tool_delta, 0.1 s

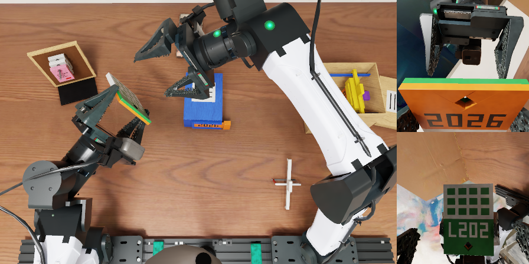R -78 525 296, -88 44 -16, 47 85 -26, 93. L -124 539 245, 62 -19 76, 55 80 -24, 74. Camera 883, 0 94 34, 100 0 0

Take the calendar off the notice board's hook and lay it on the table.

R490497500500500499499 L516495507496505507459
